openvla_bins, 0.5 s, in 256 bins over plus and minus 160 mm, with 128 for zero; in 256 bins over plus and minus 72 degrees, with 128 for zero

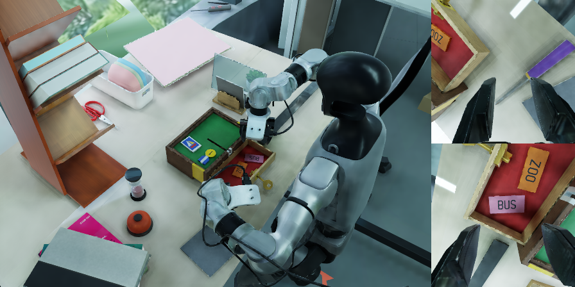R 117 -9 1207, -3 77 64, -99 -13 11, 62. L 43 166 1085, 25 32 91, 12 93 -36, 33. Camera 1012, 0 -65 -76

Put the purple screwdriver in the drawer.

128 128 128 128 128 128 191 124 139 132 107 159 165 98
